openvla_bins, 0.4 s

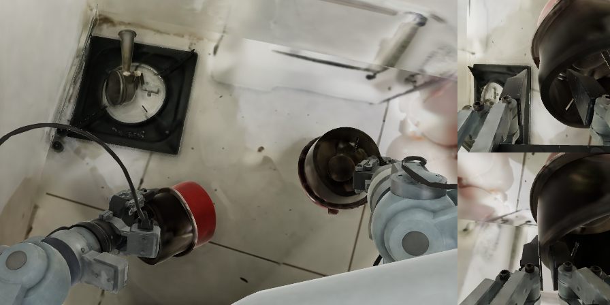R 223 11 1000, 7 -25 97, -100 0 7, 8. L -122 82 1092, 43 -27 86, -11 93 35, 38. Camera 1209, 0 -25 -97

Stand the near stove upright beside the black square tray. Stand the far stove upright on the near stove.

128 128 128 128 128 128 0 130 127 133 128 128 128 0
